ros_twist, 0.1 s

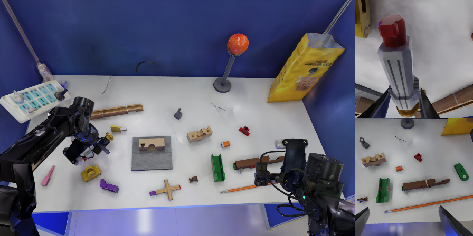R 234 -325 244, 70 0 -72, 0 -100 0, 88. L 404 199 54, 18 -18 -97, 69 72 0, 34. Camera -2 9 853, 54 -10 -84, -6 -99 8

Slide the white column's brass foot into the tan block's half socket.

right_twist: {linear: {x: 0.000, y: 0.000, z: 0.000}, angular: {x: 0.00, y: 0.00, z: 0.00}}
right_gripper: {position: 0.088}
left_twist: {linear: {x: 0.000, y: 0.000, z: 0.000}, angular: {x: 0.00, y: 0.00, z: 0.00}}
left_gripper: {position: 0.023}
